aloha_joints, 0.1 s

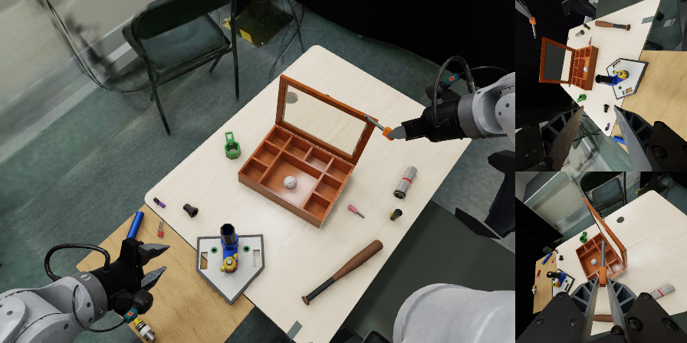R joints -164 -29 161 -105 82 59 22, 317 -461 297, 52 29 -81, -2 -94 -35, 10. L joints 28 -18 1 -125 13 -5 -28, 333 55 231, 26 -69 -68, -48 52 -71, 45. Camera 91 -19 902, 41 -23 -88, -48 -88 0
[0.488, -0.309, 0.009, -2.185, 0.225, -0.093, -0.481, 0.58, -2.854, -0.499, 2.809, -1.830, 1.433, 1.035, 0.392, 0.13]

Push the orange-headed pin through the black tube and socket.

[0.487, -0.309, 0.009, -2.185, 0.225, -0.093, -0.482, 0.57, -2.879, -0.498, 2.806, -1.903, 1.509, 1.037, 0.349, 0.00]
